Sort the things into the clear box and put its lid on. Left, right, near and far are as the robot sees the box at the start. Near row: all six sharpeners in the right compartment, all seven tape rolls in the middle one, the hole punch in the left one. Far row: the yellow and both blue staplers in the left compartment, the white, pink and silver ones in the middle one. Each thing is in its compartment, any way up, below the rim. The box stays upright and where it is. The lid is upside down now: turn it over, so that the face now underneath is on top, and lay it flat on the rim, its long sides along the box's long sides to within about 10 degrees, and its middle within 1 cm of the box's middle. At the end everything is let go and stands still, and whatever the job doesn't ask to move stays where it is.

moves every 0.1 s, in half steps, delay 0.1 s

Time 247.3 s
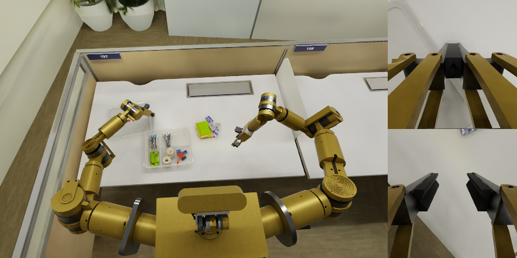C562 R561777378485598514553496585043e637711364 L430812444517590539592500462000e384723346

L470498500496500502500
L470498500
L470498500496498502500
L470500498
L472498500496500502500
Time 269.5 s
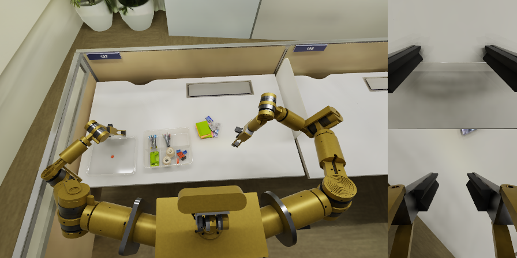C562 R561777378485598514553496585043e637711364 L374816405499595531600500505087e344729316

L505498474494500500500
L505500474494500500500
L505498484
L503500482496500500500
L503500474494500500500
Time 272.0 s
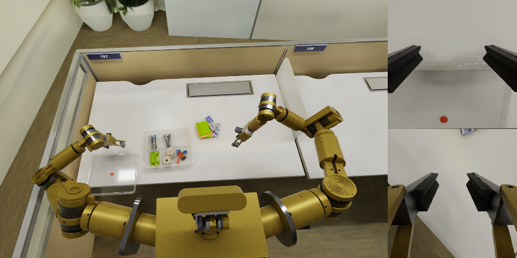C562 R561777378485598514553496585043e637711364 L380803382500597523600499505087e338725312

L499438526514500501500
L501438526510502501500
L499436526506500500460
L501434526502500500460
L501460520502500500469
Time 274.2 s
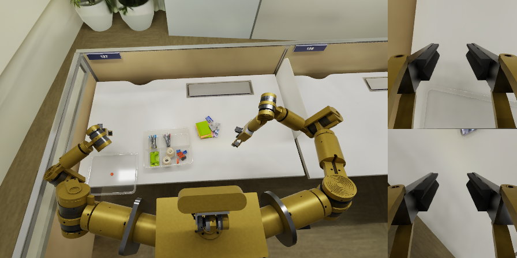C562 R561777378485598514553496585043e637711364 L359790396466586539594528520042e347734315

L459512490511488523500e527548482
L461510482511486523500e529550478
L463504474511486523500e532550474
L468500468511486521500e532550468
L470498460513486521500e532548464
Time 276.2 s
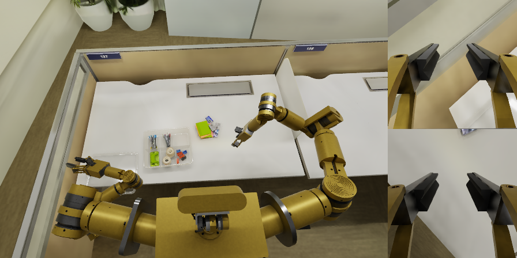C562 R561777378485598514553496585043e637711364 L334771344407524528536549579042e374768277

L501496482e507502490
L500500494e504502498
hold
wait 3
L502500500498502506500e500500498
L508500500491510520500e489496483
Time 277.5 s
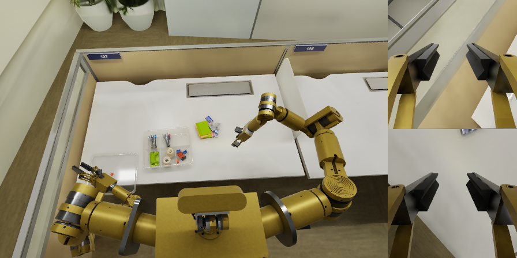C562 R561777378485598514553496585043e637711364 L348776339420491559527583549042e366762260

L608594424451578557500e448450419
L610604392451580549500e452446427
L600602367454574537500e460446436
L580586364460564528500e465450448
L557564379467552518500e472460462
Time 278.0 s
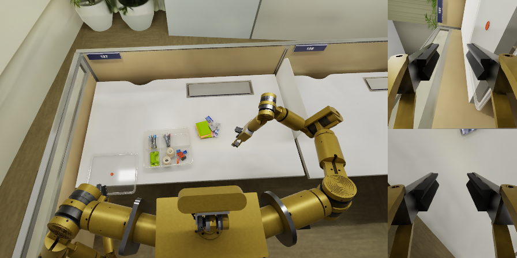C562 R561777378485598514553496585043e637711364 L376800312481502598506600499042e355751244

L530536422479530511500e481474479
L508512468494510506500e494490492
L500502494
hold
hold
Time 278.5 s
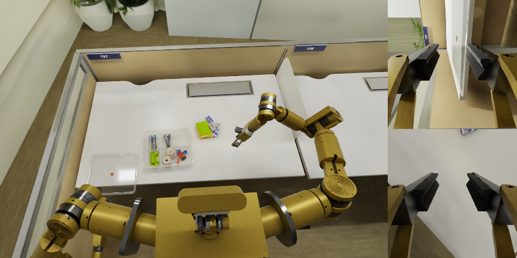C562 R561777378485598514553496585043e637711364 L379805301494511599500599489042e353747239

hold
L500510504502500498500
L500522508504500498500
L501526510506500500500
L502516508
L501512512504500502500
L499516518506500500500
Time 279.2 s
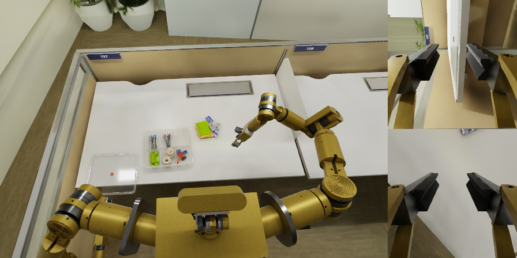C562 R561777378485598514553496585043e637711364 L379810304494507600500600493042e358751239

L501518520508500500500
L501512512
L503504516
L501502524504500500500
L498500530506500498500
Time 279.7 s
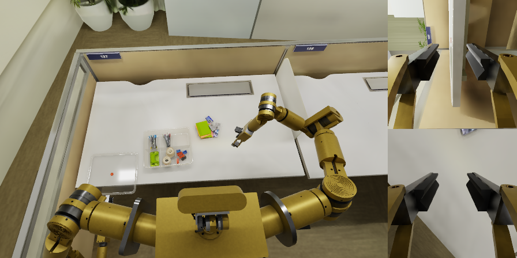C562 R561777378485598514553496585043e637711364 L379813308494503600500600497042e361754240

L499500520
L499500518
L499500524
L496498530
L497500520
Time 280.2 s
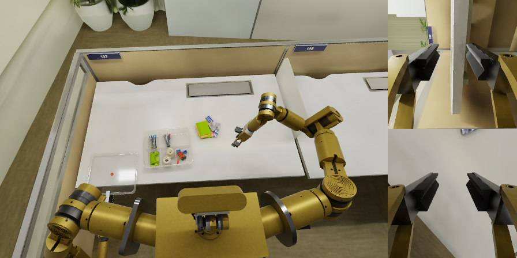C562 R561777378485598514553496585043e637711364 L379813315494502600501600499042e361755243

L498500508
hold
L500500500500500500460
L500500500500500500460
L500500500500500502471
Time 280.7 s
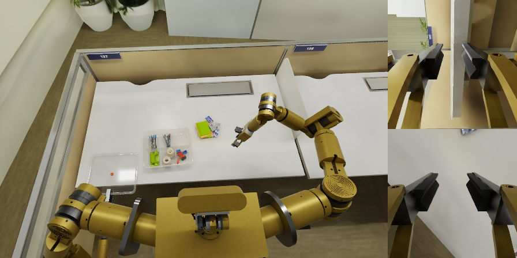C562 R561777378485598514553496585043e637711364 L379813316494501600501600499009e359755244

L500500500500500502491
hold
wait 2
L501466490
L501434478
L499426474
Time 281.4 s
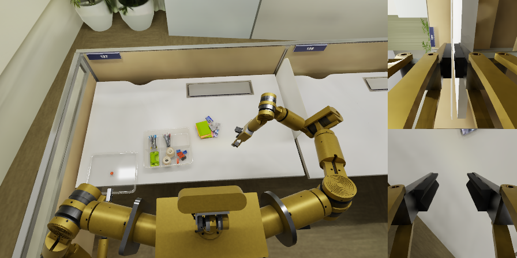C562 R561777378485598514553496585043e637711364 L379806315494500600500600500003e356752245

L502428472
L510430470
L518432469
L526436469
L532438468
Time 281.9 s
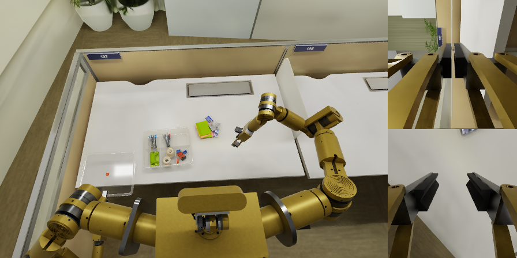C562 R561777378485598514553496585043e637711364 L384786307494500600499600500003e348745242

L536438468
L536440468
L536440468e502480462
L536440468e504476458
L515468479
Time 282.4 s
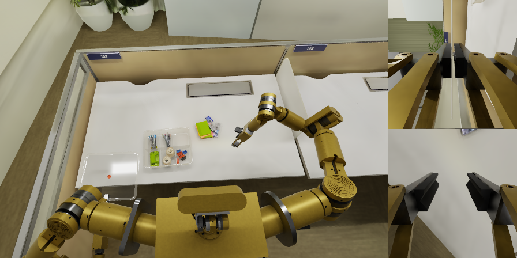C562 R561777378485598514553496585043e637711364 L394769299495500600499600500003e348741237

L502496494
hold
hold
L500500500498500544497
L500500500495500590497
L498500498495500596497
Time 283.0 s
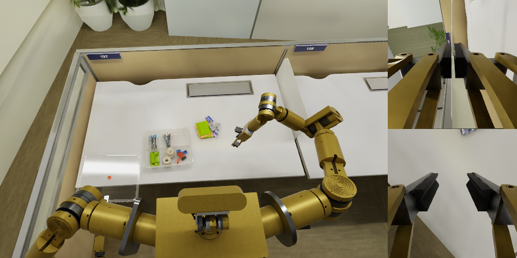C562 R561777378485598514553496585043e637711364 L394768298494501600465594497003e349739233

L498500498495500596497
L498500498494500598497
L498500498494500598497
L500500498495500596497
L500500498495500596497
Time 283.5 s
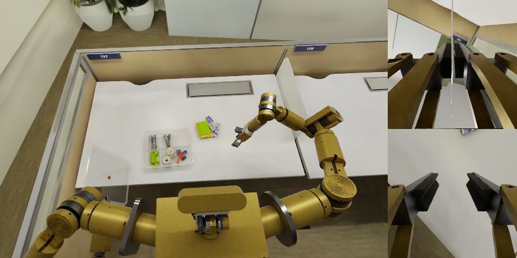C562 R561777378485598514553496585043e637711364 L394768298494500600403523494003e348735229

L498500500494500598497
L498500500494500598497
L498500498495500596497
L498500498495498596497e508476472
L498500498494498598497e508476470
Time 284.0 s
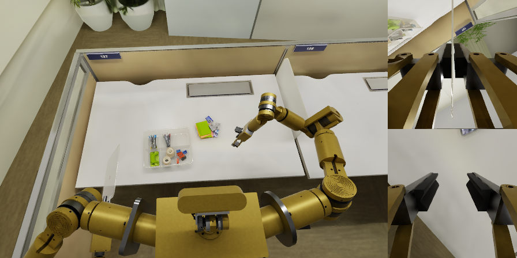C562 R561777378485598514553496585043e637711364 L394768298495500600427432496003e349730224

L498500498494500598497
L498500498495500596497
L498502498495498596497
L498502498497498552497
L498500498500500506497
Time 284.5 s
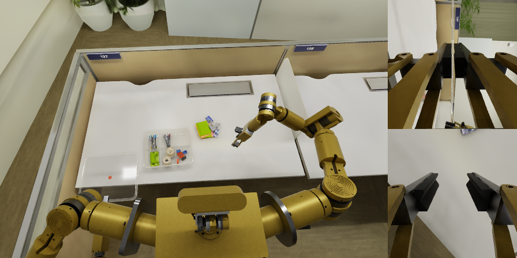C562 R561777378485598514553496585043e637711364 L394768298494500600499400500003e351726218

hold
hold
hold
L508508506500498502497e508508498
L529528522500496504497e530532494
L556552545504494504497e562564496
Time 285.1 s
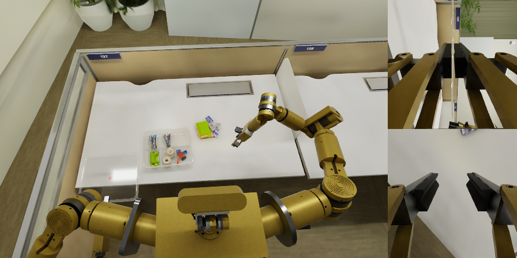C562 R561777378485598514553496585043e637711364 L397771299494501600501400501003e357731218

L584568575506490506497e594594503
L610572602504488504497e621608517
L635566624502490500497e642610534
L652550639502492496497e653602555
L664528647502494492497e658586569
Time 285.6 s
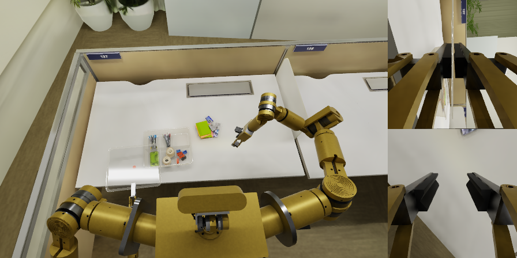C562 R561777378485598514553496585043e637711364 L428791326487500599506400501003e384752224

L666504642500498492497e650564575
L651484623500502492497e628540571
L621474595502504492497e599522558
L575478558502502494497e562510536
L529488524e525502515
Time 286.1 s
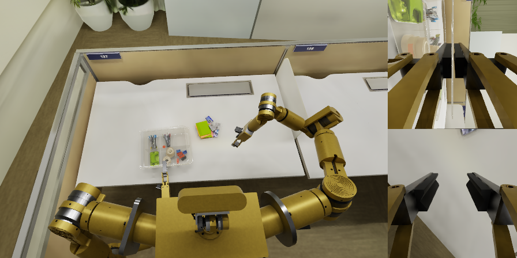C562 R561777378485598514553496585043e637711364 L462790353489501599501400501003e412764238

L506496504
hold
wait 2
L506510500492500498497
L510522501484500497497
L506520498486500497497
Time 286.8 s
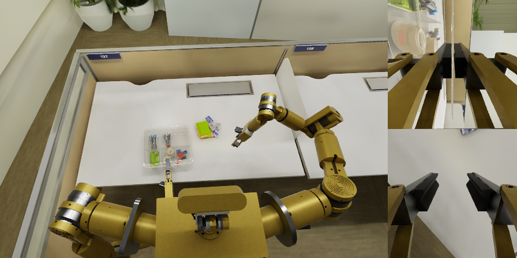C562 R561777378485598514553496585043e637711364 L464790355489504599500400504003e415764239

L502510498494500498514
L500502500500500500509e498504508
L500500500500500500506e497504510
hold
hold
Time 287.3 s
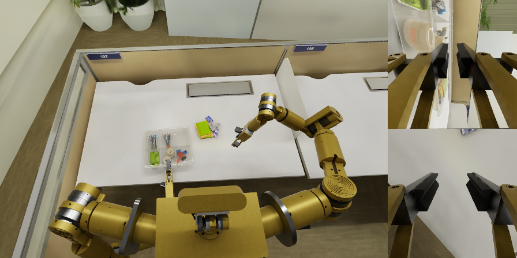C562 R561777378485598514553496585043e637711364 L464793354489509599499400509012e415763237

hold
L501500488
L501500476
L504502472
L506502470
L503502476
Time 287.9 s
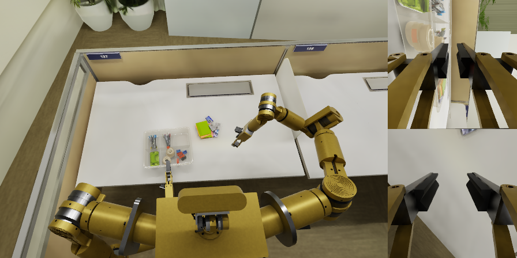C562 R561777378485598514553496585043e637711364 L464792350489508599499400508012e415763236

L503502478e496502506
L503500474e496504506
L508498472
L506500472
L503502476
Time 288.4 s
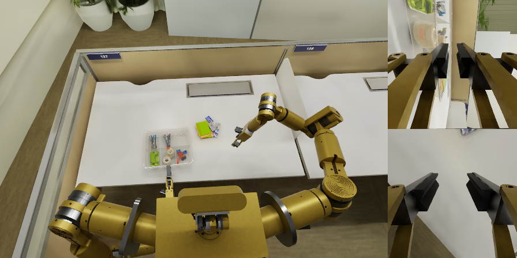C562 R561777378485598514553496585043e637711364 L465792343489508599499400508012e415762236

L501502488504496456528
L500502498509492410528e495512524
L502500500511492404517e492514528
L504496502513494405500
L502498502511492404500
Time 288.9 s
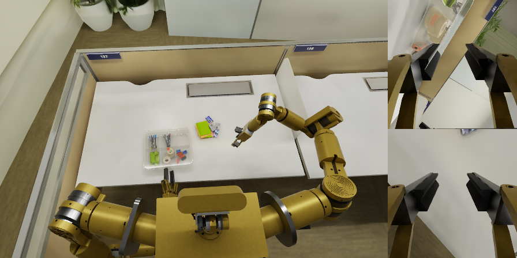C562 R561777378485598514553496585043e637711364 L466793340489509599431428499039e414763237

L500500500511492406500
L502500500511492404500
L502500500511492404500
L502510504507496450500e497512526
L500522508500500494500e498512530
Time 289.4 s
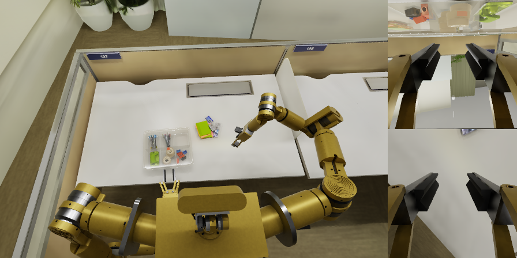C562 R561777378485598514553496585043e637711364 L465794341488510599401500487039e414764240

L503522512
L501522510
L499514518
L497506526
L497502524
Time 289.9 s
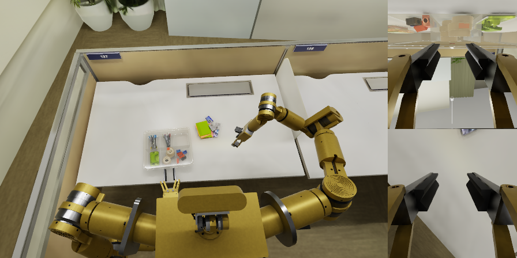C562 R561777378485598514553496585043e637711364 L466799345489509599401500488039e414766245

L497500516e495508524
L497500510e495508522
L502496506
hold
L503476482
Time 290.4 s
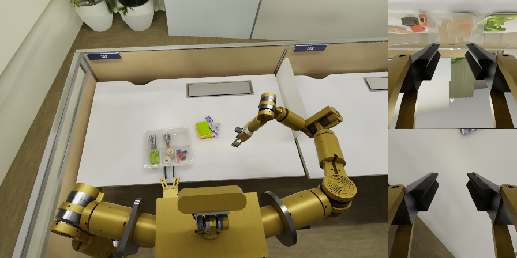C562 R561777378485598514553496585043e637711364 L465799347488509599401500488039e413767248

L504452464
L504446464
L502444470
L502440472
L502440472
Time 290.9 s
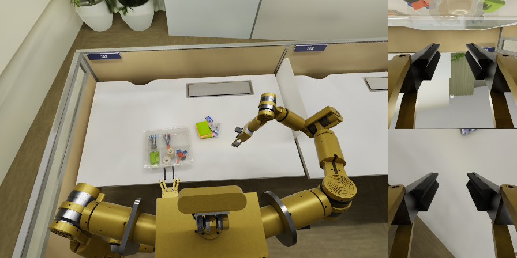C562 R561777378485598514553496585043e637711364 L466783340488508599401500488039e412766243

L501468484e496500498
L500494494e497504510
hold
hold
hold
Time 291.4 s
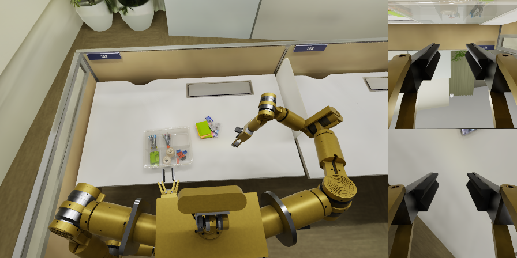C562 R561777378485598514553496585043e637711364 L466779337488509599401500488039e411765242

hold
hold
hold
hold
hold
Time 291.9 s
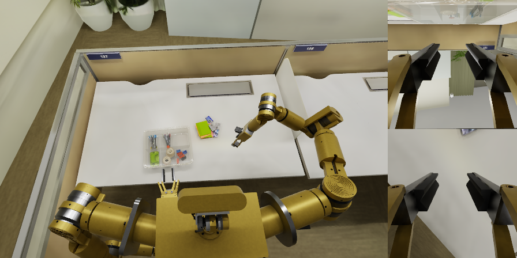C562 R561777378485598514553496585043e637711364 L466779337488509599401500488039e411765242

hold
hold
hold
hold
hold
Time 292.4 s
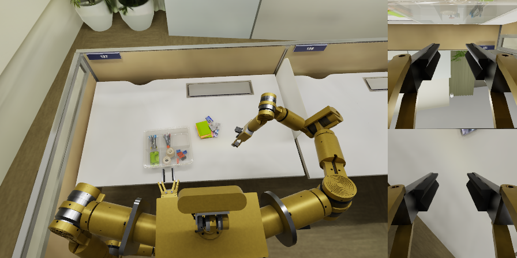C562 R561777378485598514553496585043e637711364 L466779337488509599401500488039e411765242

done
